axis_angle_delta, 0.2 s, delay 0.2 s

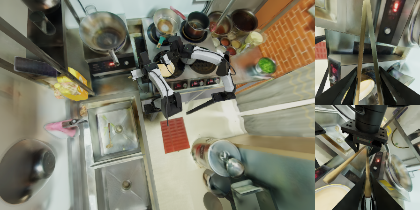R 293 272 528, -10 88 -46, 69 39 61, 8. L 258 366 479, 44 11 -89, 86 23 45, 45. Camera -185 423 1288, 21 -13 -97, -19 -98 9

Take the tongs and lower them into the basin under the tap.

right position: 0.2 -1.2 0.9; rotation: 0.87 -0.50 0.00 0.3; gripper: 4.0
left position: 0.0 0.2 -0.1; rotation: -0.15 0.41 0.90 0.5; gripper: 0.0
